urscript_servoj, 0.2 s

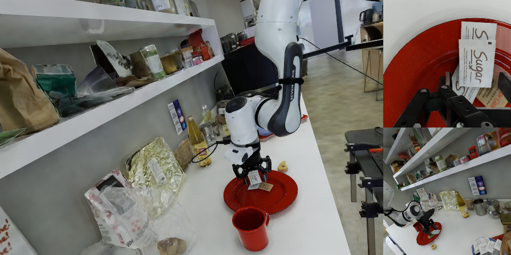R joints -3 34 7 -127 -48 157 -63, 529 29 28, 7 -22 -97, -94 -33 0, 60. Camera 332 716 525, 47 -83 -29, -87 -38 -31
servoj([-0.0585, 0.5886, 0.1144, -2.2117, -0.8354, 2.7425, -1.0956])
rq_move(76)

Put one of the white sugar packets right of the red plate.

rq_move(194)
